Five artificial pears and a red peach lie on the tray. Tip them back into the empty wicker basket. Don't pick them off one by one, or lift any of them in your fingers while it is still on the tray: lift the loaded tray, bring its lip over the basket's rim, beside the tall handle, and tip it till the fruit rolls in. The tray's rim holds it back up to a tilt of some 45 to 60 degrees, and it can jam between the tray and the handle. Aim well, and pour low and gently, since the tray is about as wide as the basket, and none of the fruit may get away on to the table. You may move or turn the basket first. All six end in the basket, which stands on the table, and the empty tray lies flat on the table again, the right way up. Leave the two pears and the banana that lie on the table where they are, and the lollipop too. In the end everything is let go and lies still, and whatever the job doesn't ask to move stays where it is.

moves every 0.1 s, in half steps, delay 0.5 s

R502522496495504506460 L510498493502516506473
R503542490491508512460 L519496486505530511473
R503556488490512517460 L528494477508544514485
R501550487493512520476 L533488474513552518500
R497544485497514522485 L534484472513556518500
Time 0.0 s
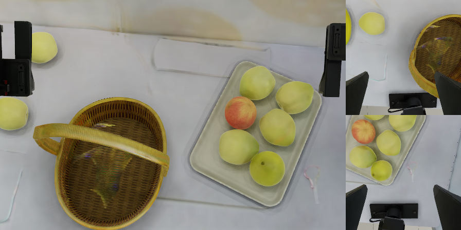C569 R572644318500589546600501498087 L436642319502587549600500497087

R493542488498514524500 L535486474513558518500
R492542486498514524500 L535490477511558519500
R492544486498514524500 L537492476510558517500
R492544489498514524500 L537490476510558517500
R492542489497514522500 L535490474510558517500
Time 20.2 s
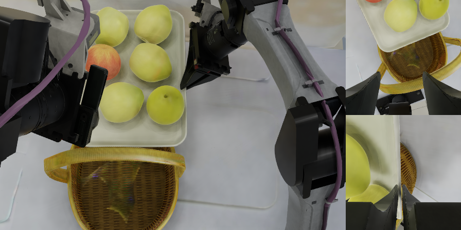C569 R507685338443582495582558502005 L468635304526581553593495463055

R486530508 L480502520492458493500
R485528506 L480504520492456493500
R486528508 L478504521491454492500
R488524504 L480504520492458493500
R491514502 L482506516493468498500
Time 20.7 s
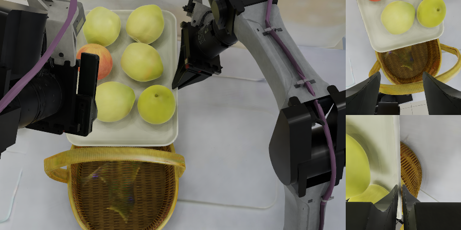C569 R503685339442582495582558501005 L467634306521581554597489479055

R496502501 L485506511496478501500
L484506509498484504500
L486506508498488504500
L486506508498488504500
L486506508498490504500
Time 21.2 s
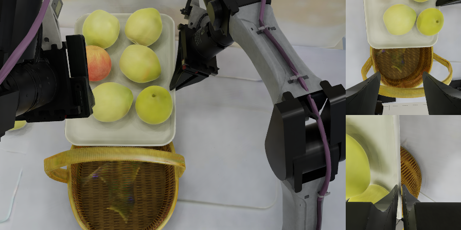C569 R502689339443582493582557500005 L466634308515583554598482500055

L489506505498492504500
L492504503498494504500
L496502501
hold
hold
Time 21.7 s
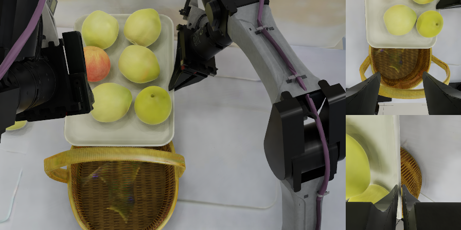C569 R502689339443582493582557500005 L465634309513583554598481505055

hold
hold
R500496500504500499496 L478516507494490492484
R500492500509500498496 L452534513488478487484
R500492497507500500496 L458536511487482485491
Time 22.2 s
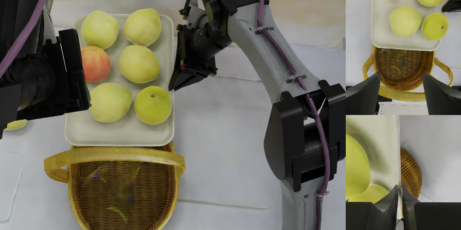C569 R502689339443582493582557500005 L464634309509584554598483509055

R502488489509500498496 L464542509486484481500
R505484484510500497496 L462544513485482476500
R507484480508502497496 L469540508486486481500
R507480480509502498496 L468544511485486479500
R507480482512502499496 L460548517485484476500
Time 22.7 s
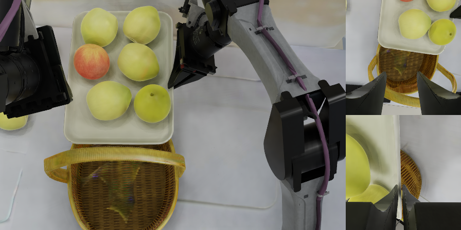C569 R501689341442582495582558501005 L457637311505585552596482521039

R509484481508502497496 L468544514486486481500
R507482480508502497496 L472550513485484479500
R507482482510502497496 L471554511483480477500
R507482480513502498496 L478568507479470475500
R507478480513502498496 L493576500476464478500
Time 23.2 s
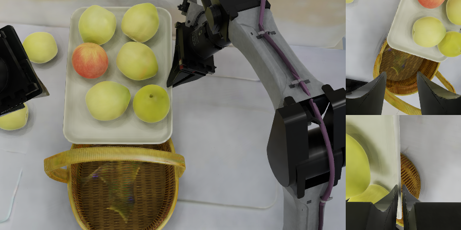C569 R501688341442581501581558506005 L446643314505589546588475540039

R509476478513504498496 L507578492475460479500
R507478480515504497496 L506576491476456481500
R510480480514504495496 L503578490475454483500
R510482480512504496496 L502578489475452486500
R510484480512504496496 L501578487473452487500
